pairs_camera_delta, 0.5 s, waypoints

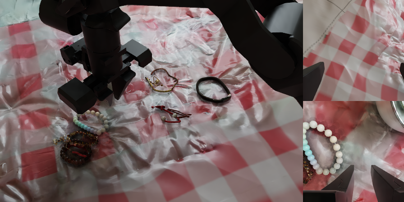R -80 -5 549, -1 63 77, 66 -58 48, 19. L -371 120 124, -51 -6 86, 76 -50 41, 86. Camera 465, 0 -63 -78

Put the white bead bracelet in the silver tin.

R: position x=-26 y=+17 z=-10 rotation rx=+0.0 ry=-1.3 rz=-1.5 grip=+1 | L: position x=+0 y=+0 z=+0 rotation rx=+0.0 ry=+0.0 rz=+0.0
